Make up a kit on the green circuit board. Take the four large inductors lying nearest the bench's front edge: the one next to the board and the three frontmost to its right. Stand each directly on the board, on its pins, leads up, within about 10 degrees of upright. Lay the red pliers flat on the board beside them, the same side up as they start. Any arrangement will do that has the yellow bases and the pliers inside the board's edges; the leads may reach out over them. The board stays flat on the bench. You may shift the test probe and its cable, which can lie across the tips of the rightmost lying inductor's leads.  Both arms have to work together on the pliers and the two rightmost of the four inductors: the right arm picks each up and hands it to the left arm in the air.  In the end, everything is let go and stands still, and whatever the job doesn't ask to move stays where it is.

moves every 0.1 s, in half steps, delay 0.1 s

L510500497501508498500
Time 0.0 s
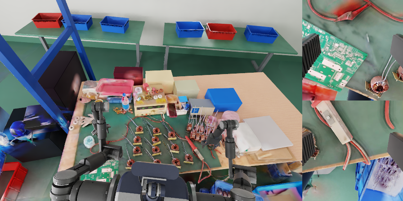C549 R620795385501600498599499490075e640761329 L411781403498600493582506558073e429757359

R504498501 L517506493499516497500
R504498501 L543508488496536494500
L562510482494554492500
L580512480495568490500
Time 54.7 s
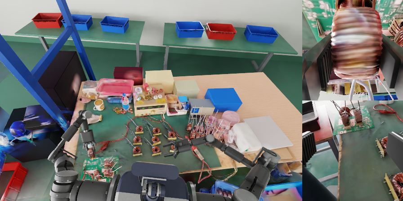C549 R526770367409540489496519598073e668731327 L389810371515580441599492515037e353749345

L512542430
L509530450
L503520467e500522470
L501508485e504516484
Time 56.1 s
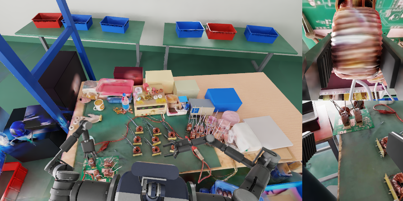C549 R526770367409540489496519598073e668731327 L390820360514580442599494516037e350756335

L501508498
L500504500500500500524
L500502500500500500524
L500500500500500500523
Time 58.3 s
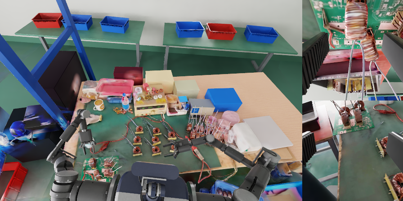C549 R526770367409540489496519598073e668731327 L387800374513580442599495516059e353747348

L499488508e508502507
L503498503
hold
hold
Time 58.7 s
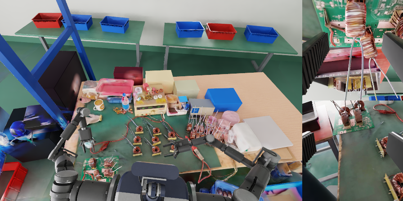C549 R526770367409540489496519598073e668731327 L387799375513580441599495515059e354746349

hold
hold
hold
hold
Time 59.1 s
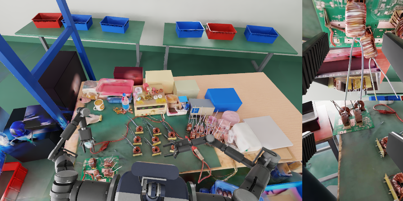C549 R526770367409540489496519598073e668731327 L387799375513580441599495515059e354746349

hold
hold
hold
hold
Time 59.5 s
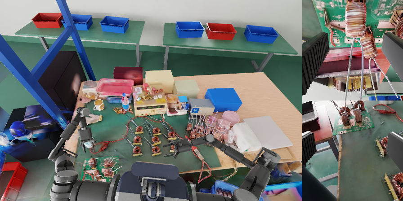C549 R526770367409540489496519598073e668731327 L386799375513580441599495515059e354746349

hold
hold
hold
hold
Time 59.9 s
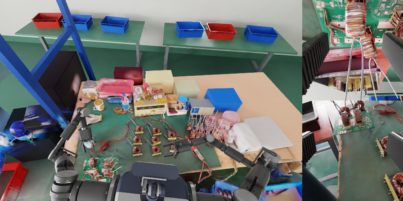C549 R526770367409540489496519598073e668731327 L387799375513580441599495515059e354746349

done
